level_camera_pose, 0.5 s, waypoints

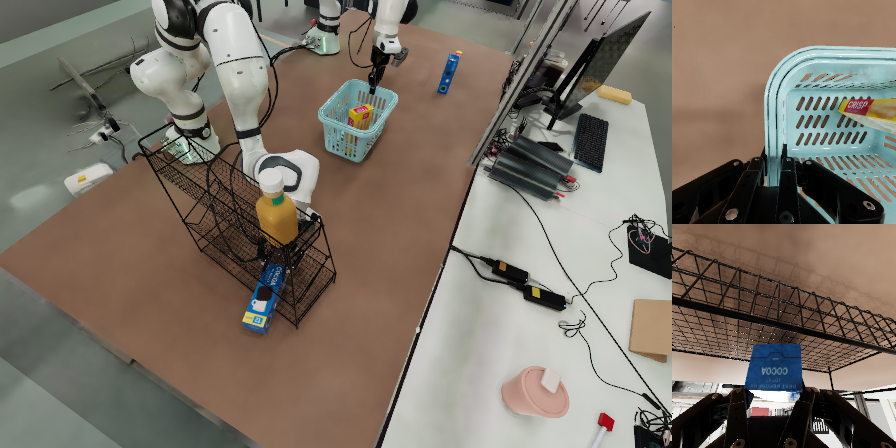R -119 802 388, -24 63 -74, 96 3 -29, 54. L 209 700 1204, -4 100 -8, -45 -9 -89, 19. Camera 865, 6 81 58, 100 -7 0
R470701347476563426596503471054 L552675551496600492455491411019

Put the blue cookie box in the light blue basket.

R473696352477565427596500471014 L552675551496600492456491411000
